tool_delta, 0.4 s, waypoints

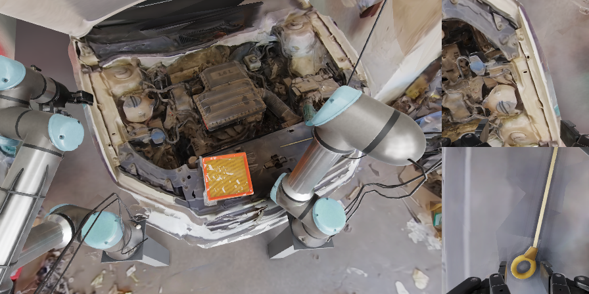R 516 1015 662, -6 98 19, -49 -19 85, 46. L -492 630 543, -5 88 47, -99 0 -10, 87. Camera 1046, 0 86 51, 100 0 0

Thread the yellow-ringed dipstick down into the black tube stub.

R499501511500500500501
